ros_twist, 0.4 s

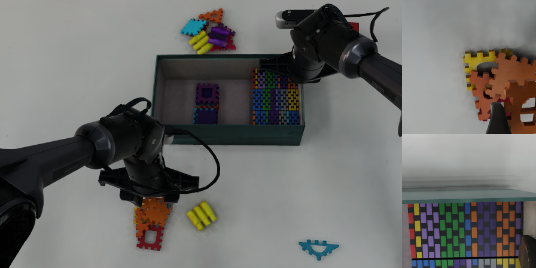R 448 -91 77, 24 -1 -97, -1 -100 0, 2. L 200 180 75, -16 5 -99, -4 -100 -4, 47. Camera -12 24 856, 40 9 -91, 3 -100 -8

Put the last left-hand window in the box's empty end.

right_twist: {linear: {x: 0.000, y: 0.000, z: 0.000}, angular: {x: 0.00, y: 0.00, z: 0.00}}
right_gripper: {position: 0.000}
left_twist: {linear: {x: 0.001, y: 0.000, z: 0.001}, angular: {x: 0.00, y: 0.00, z: 0.00}}
left_gripper: {position: 0.034}
